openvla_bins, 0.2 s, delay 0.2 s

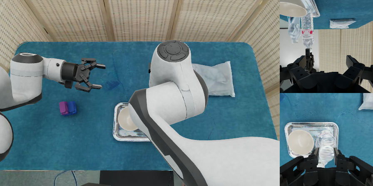R 72 34 680, 0 39 92, 100 3 -2, 30. L -158 -69 738, 98 14 12, 9 -93 36, 85. Camera 867, 0 -36 -93

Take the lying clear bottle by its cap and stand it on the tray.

128 128 128 128 128 128 1 128 128 128 128 128 128 254
